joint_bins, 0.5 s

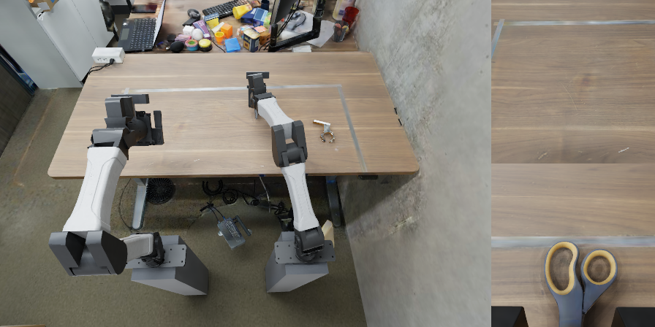R joints 14 150 129 -17 12 9, 650 -119 26, 80 -1 -60, -1 -100 1, 18. L joints 0 71 71 -43 1 1, 326 249 222, 73 0 -68, -1 -100 0, 74. Camera -170 -42 903, 50 -2 -87, -3 -100 0

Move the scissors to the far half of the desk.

128 128 128 128 128 128 0 128 128 128 128 128 128 255
